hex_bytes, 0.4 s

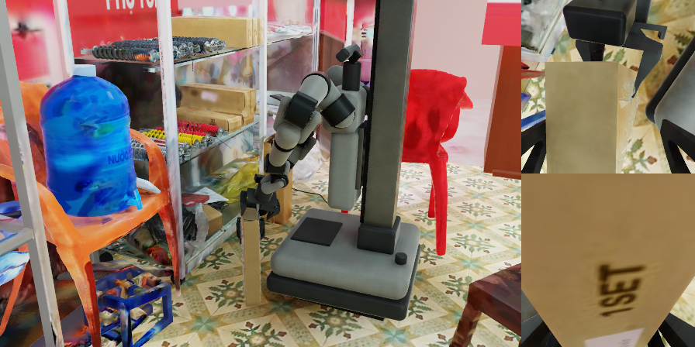R -40 847 1613, -5 30 -95, -100 0 5, 58. L -19 731 1586, -28 90 35, 96 24 15, 89. Camera 1071, 0 34 94, 100 0 0

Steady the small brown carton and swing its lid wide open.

7F17F87FE80080080066185482A7577F67F57FF033
